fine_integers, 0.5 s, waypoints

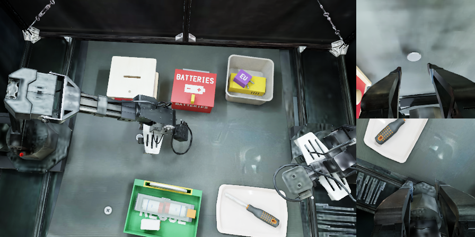R -88 -302 224, -7 12 -99, 88 47 0, 30. L 37 133 38, -1 42 -91, -100 0 1, 37. Camera -182 12 923, 30 0 -95, 4 -100 1
-8801,-30212,22427,-15600,-25891,-1010,3049,3716,13271,3759,-19857,19841,4484,3654

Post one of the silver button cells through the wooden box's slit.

-8824,-30226,22405,-15601,-25888,-1012,3218,3698,13828,761,-19748,19701,4660,3625
